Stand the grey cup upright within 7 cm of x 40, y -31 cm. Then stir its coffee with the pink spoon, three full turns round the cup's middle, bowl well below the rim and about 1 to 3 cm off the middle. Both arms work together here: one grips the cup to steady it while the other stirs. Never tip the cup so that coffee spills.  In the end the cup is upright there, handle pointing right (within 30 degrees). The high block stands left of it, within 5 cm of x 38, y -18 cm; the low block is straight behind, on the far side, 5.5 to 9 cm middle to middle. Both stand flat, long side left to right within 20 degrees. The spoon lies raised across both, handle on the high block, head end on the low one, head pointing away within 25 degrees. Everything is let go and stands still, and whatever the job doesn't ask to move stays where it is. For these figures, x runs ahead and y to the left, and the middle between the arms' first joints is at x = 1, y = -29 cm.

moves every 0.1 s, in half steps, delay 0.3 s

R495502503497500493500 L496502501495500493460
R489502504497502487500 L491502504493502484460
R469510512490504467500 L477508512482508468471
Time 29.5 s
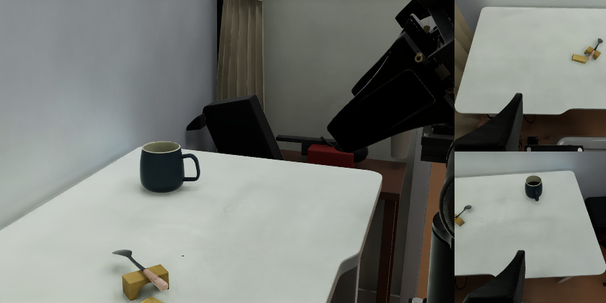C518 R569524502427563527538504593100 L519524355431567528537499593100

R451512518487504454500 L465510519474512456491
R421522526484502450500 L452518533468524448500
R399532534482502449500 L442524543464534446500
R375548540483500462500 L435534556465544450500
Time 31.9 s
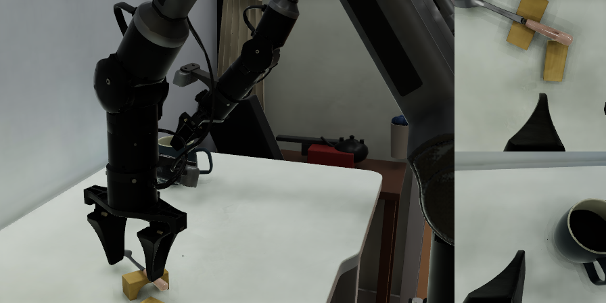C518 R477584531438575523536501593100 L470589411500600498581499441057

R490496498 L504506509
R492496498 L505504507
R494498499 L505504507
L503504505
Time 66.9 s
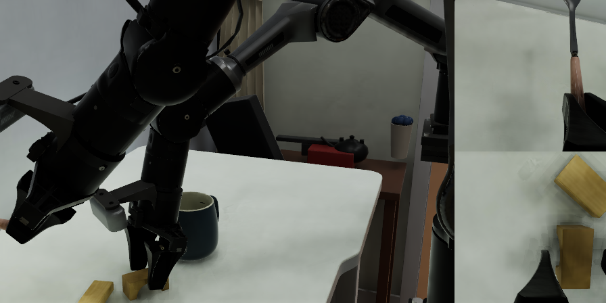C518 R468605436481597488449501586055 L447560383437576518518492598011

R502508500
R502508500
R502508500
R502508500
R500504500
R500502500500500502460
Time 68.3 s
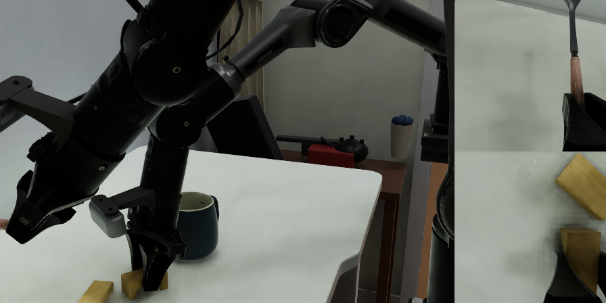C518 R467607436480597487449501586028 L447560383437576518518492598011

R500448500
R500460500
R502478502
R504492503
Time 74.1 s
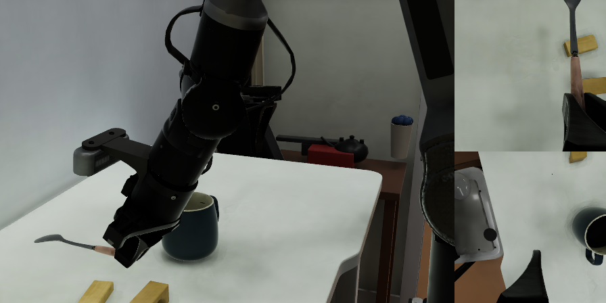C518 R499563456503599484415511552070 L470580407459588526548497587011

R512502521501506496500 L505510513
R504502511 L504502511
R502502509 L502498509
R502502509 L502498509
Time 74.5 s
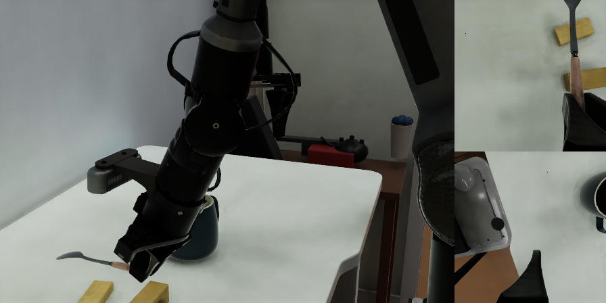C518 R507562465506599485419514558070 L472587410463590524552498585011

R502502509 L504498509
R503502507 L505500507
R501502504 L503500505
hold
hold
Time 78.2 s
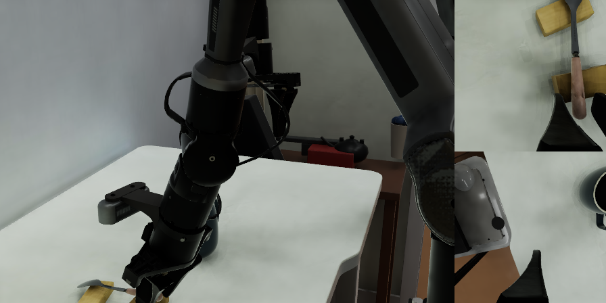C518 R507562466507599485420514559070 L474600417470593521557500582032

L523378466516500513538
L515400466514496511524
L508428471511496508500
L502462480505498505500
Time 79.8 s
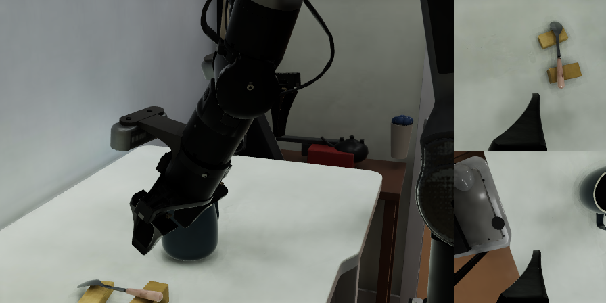C518 R507562466507599485420514559070 L478574410461587531557496582070

hold
hold
hold
hold
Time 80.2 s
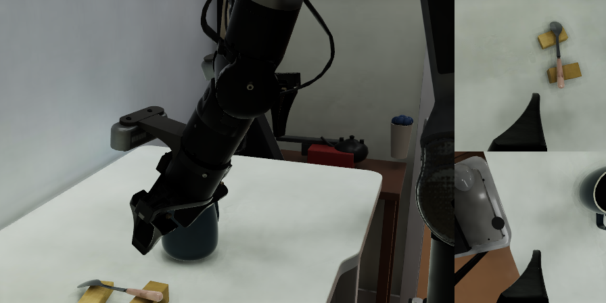C518 R507562466507599485420514559070 L479574411461587531557496582070

hold
hold
hold
hold
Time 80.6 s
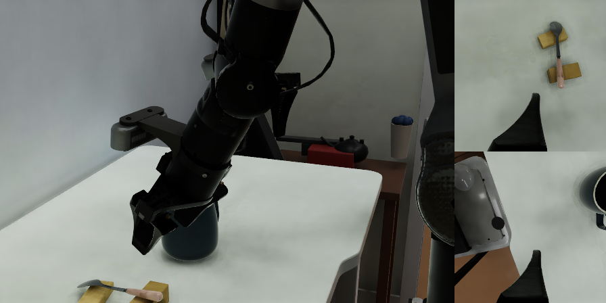C518 R507562466507599485420514559070 L479574411461587531557496582070

done
